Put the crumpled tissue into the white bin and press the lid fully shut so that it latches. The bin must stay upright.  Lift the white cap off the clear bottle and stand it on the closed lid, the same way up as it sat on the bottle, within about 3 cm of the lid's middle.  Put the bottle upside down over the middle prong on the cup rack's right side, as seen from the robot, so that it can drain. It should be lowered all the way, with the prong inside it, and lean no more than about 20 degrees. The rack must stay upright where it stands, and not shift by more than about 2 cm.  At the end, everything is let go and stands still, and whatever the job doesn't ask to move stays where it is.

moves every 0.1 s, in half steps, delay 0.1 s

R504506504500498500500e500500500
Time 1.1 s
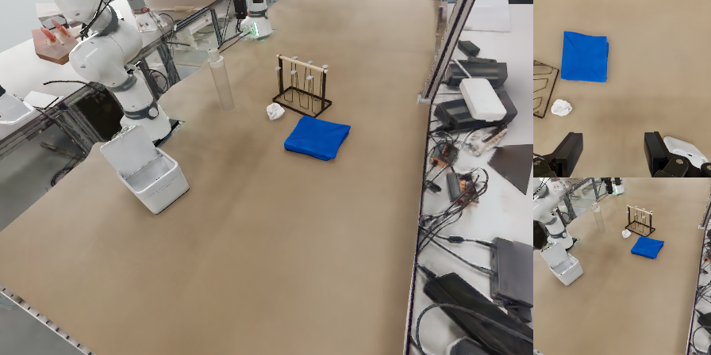C549 R487545403501600501458501409064e381492452

R517522514501492499500e503500500
R538544530503484494500e506500503
R551566545506476492500e508502503
R558584561507472490500e510502504
R562600573507468490500e513502505
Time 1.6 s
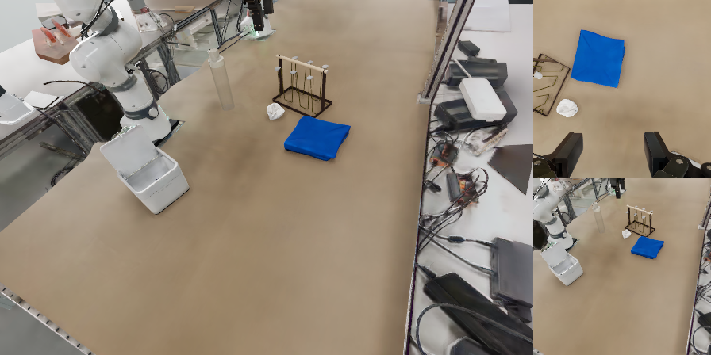C549 R496558412505600505475506403064e382492453

R560612586507466487500e513502505
R553622596507464485500e513502507
R542626601507464485500e510502510
R528630604506466486500e513502510
R515632602505466485500e515504510
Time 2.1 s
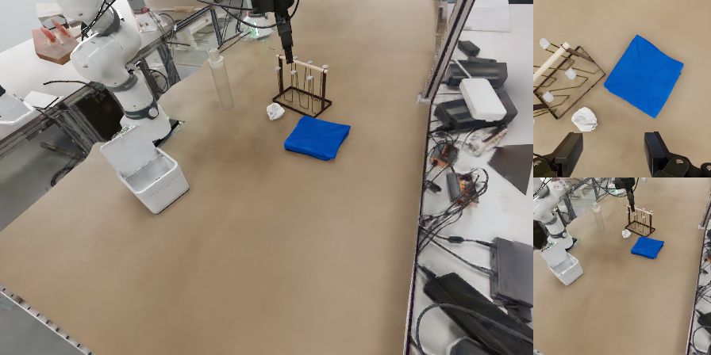C549 R509590438513598515510513401064e386493455

R497630595502468484500e511502512
R480624586500470486500e510502513
R470614576496474487500e512502513
R460606563495476489500e511504514
R451594547493478490500e510502513
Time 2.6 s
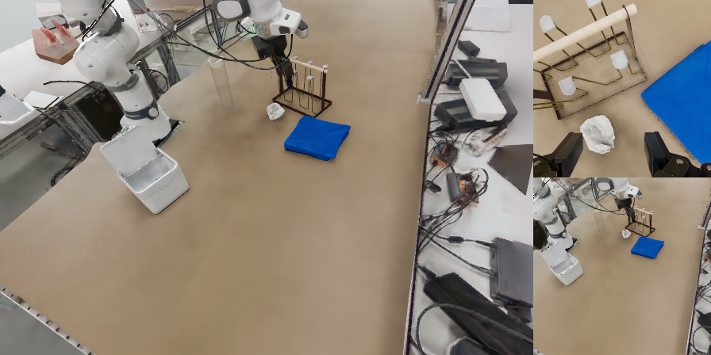C549 R503623461519597517539509408064e390494458

R450580534493482490500e508502511
R454564522492484491500e507502510
R459550515492486494500e505502509
R470534509494492497500e506502506
R483518502497496497500e503500503
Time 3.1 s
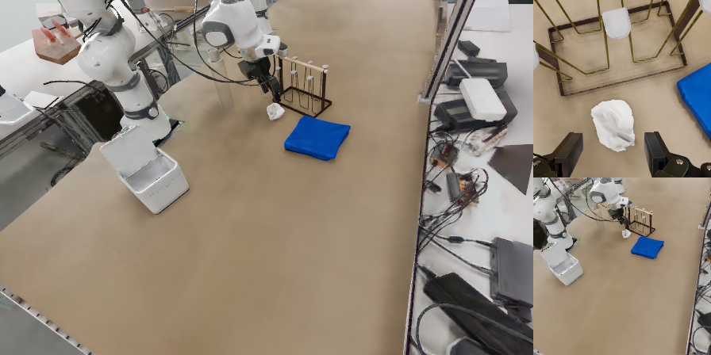C549 R491639467522597514552501414064e392494460

R496506501e501500501
hold
hold
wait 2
R503502497500492500500
R503506494500482500500
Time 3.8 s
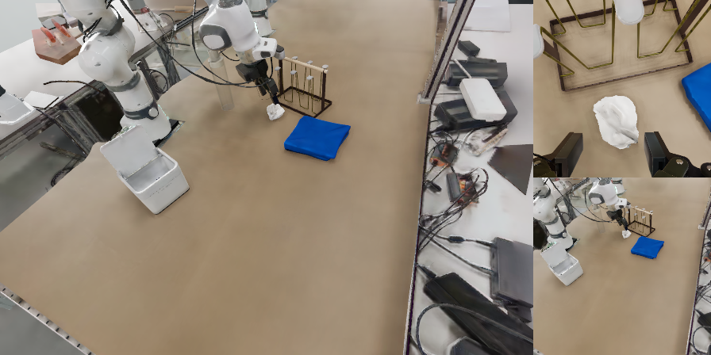C549 R491640467523596514553500415064e393495460

R504508493501478501500
R506508492501476501500
R503504497501486501500
hold
hold
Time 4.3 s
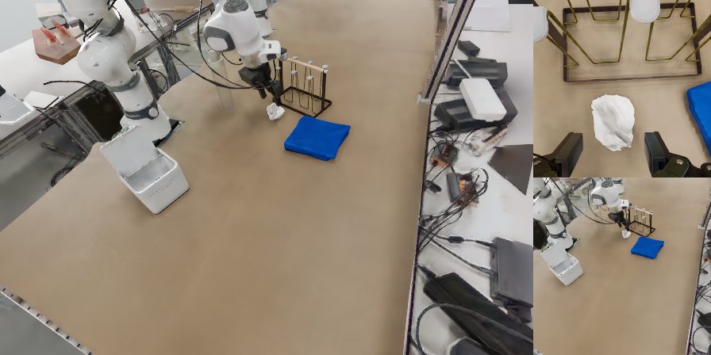C549 R492642466519597518566500425064e396496460

hold
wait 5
R501510504500506500500
R504520510500514500500
R510534513499516499500
R511538514499512499500
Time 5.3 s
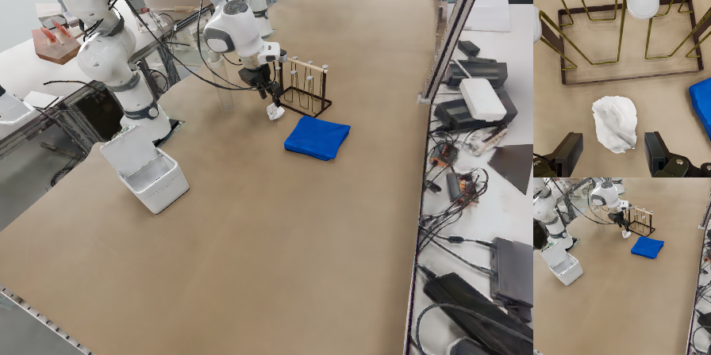C549 R492645467520597516560501420064e398496460

R510532510499508499500
R508516503
R507512502
R506514503
R507520504
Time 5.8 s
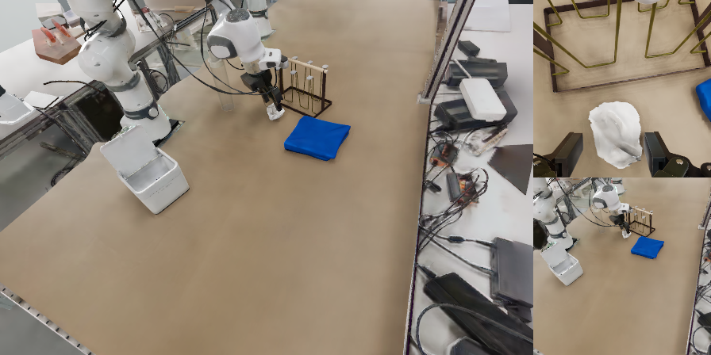C549 R493650469521597515557500418064e403499461

R507518502
R508514500
R506514500
R507516502
R504510502
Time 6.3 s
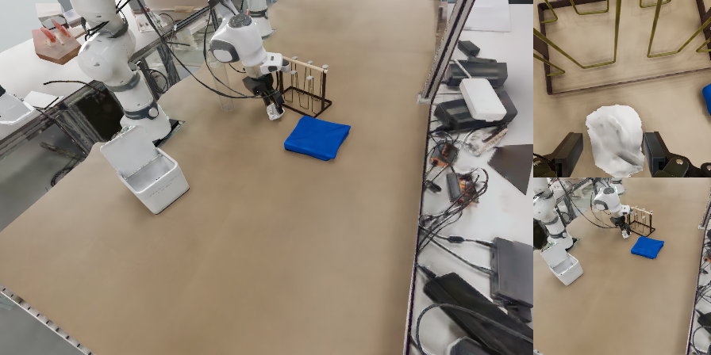C549 R494654470521597515557500418064e407501461

R504504499
hold
hold
hold
hold
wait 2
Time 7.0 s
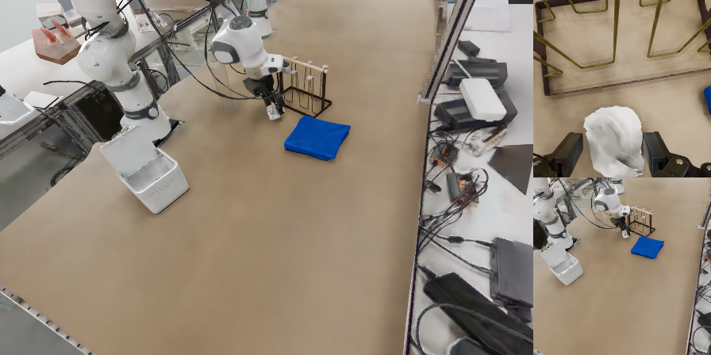C549 R494654469521597515557500418064e408501461

hold
R501502501500502500460
R501502501500502500460
R501502501500500500460
R500500500500500500460
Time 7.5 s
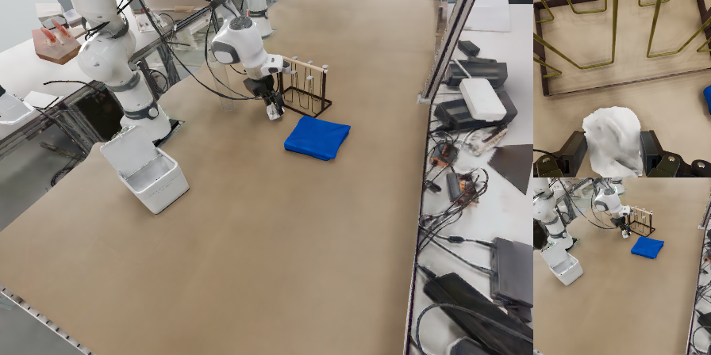C549 R495655470522597515557500418048e408502461

R500500500500500500460
R499500499500500500460
R499500499500500500460
R500500500500500500460
R497468497501504501460
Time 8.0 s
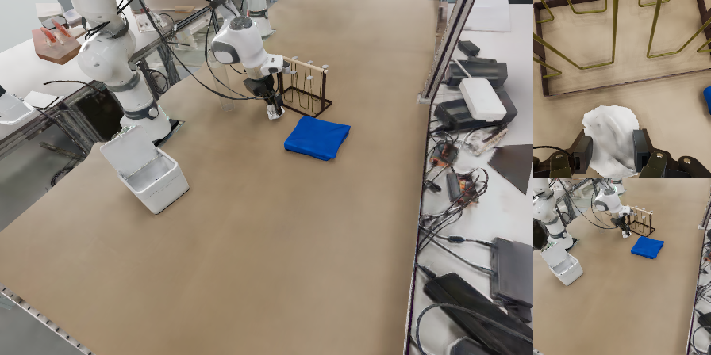C549 R495655469522597515557500418040e405500461

R496438496500506503490
R478410485501518510490
R464410474501532516490
R449418452500534517490
R442420442500532514490
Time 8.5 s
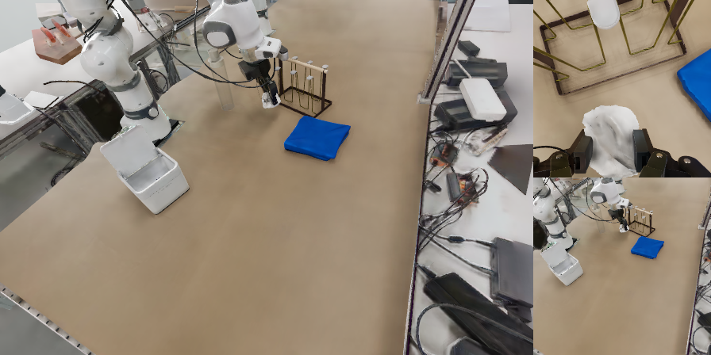C549 R489635464516598512538505408040e388494460

R431428436500528511490
R426434432500526511490
R436452442500520511490
R450464451500514508490
R457472458498514507490
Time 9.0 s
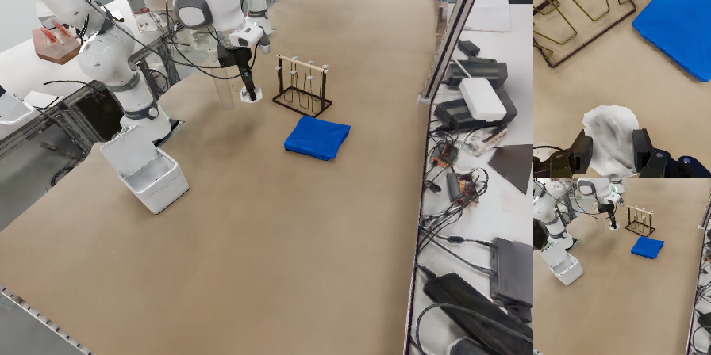C549 R473619448510599510516509402040e366490457

R468480470498510504490
R465478470500510506490
R458478462501512507490
R467482465498508504490
R467480468500508503490
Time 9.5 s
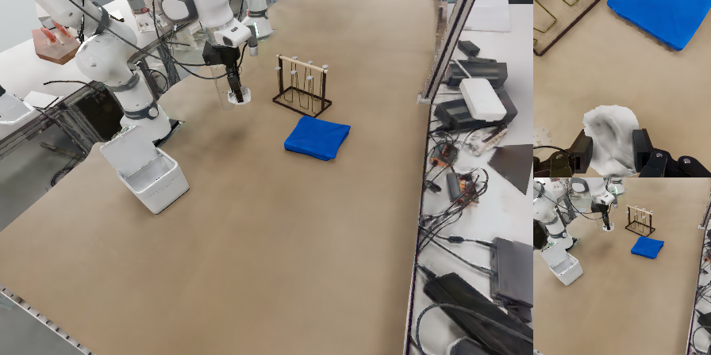C549 R464613439506599509506509401040e357491457

R458486465500512506490
R447478448500514508490
R447476451500514506490
R449482455500514506490
R447486451500512506490
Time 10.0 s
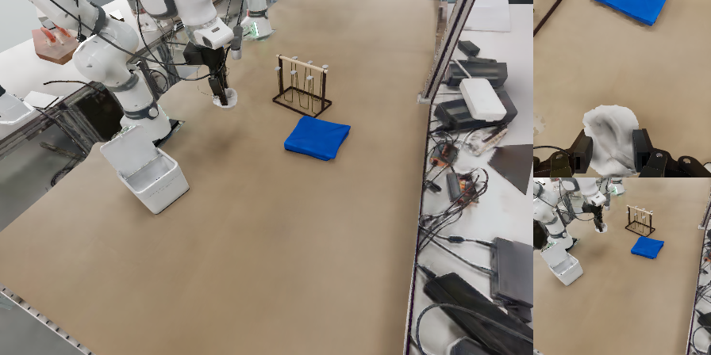C549 R453609428503599510493510401040e348492459

R447488451498512507490
R450488451498514507490
R449490449500514508490
R449490449501514507490
R449492449500512506490
